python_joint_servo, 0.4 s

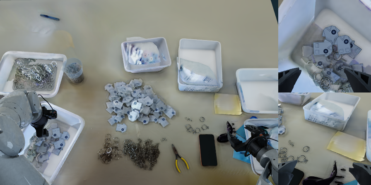R joints -111 -67 139 -113 -2 37 69, 356 -419 149, 75 29 -59, 36 -93 1, 79. L joints 133 63 -75 -93 -71 -4 -38, 382 407 126, 0 0 -100, -98 -22 0, 63. Camera 49 1 1190, 43 0 -91, 0 -100 0
right.servo_j([-1.944, -1.169, 2.417, -1.972, -0.032, 0.644, 1.209])
right.gripper.move(0.079)
left.servo_j([2.314, 1.100, -1.317, -1.618, -1.239, -0.067, -0.659])
left.gripper.move(0.063)

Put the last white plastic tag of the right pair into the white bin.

finish()
